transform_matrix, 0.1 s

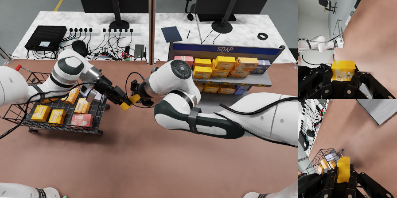R 430 80 334, 25 44 -86, -60 -62 -50, 34. L 400 120 318, -43 -76 -49, 22 44 -87, 58. Camera -6 10 1011, 54 1 -84, 2 -100 0
right matrix: 0.758 -0.602 0.250 0.430 -0.643 -0.625 0.443 0.080 -0.110 -0.497 -0.861 0.334; gripper: 0.034
left matrix: -0.877 0.221 -0.427 0.400 0.481 0.438 -0.760 0.120 0.019 -0.871 -0.490 0.318; gripper: 0.058

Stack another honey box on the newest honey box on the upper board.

right matrix: 0.758 -0.606 0.240 0.435 -0.642 -0.630 0.436 0.088 -0.113 -0.485 -0.867 0.326; gripper: 0.000
left matrix: -0.877 0.229 -0.423 0.401 0.481 0.444 -0.756 0.124 0.015 -0.866 -0.499 0.320; gripper: 0.089
